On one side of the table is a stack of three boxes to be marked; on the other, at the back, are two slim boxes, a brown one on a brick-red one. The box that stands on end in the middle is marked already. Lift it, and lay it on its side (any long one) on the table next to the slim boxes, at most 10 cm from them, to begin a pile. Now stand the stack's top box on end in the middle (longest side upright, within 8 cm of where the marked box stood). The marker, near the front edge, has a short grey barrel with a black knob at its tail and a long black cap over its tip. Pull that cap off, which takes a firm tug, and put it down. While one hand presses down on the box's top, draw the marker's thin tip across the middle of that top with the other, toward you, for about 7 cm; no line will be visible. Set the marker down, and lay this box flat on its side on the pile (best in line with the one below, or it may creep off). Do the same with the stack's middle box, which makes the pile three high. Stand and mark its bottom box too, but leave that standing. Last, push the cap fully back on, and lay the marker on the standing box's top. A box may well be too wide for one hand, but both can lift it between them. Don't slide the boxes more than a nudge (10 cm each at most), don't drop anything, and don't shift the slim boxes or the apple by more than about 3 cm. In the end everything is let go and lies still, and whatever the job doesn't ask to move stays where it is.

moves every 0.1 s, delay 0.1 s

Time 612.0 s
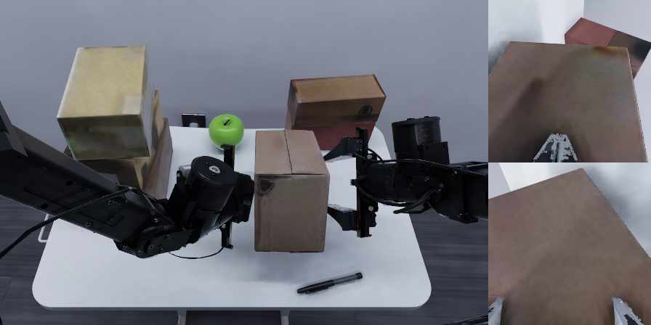C550 R538641357442562553501566424074 L509643359549548573503416554000

R497501521529489506500 L544498510502513490500
R495500520528489506500 L542499509502514490500
R489493512522488505500 L536493501502513491500
R486492507519488505500 L533493496502513491500
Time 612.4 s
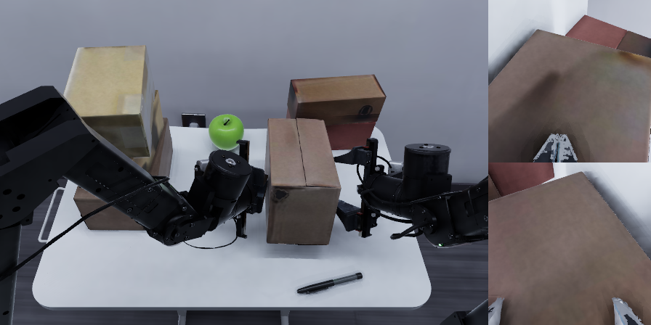C550 R544649366443546568500582443074 L515649367551547572502416553000

R485497504518488505500 L532496494502513491500
R484498501516488505500 L531498492501514492500
R482494499513488504500 L529495489501513492500
R480493497510488504500 L527494487501513492500
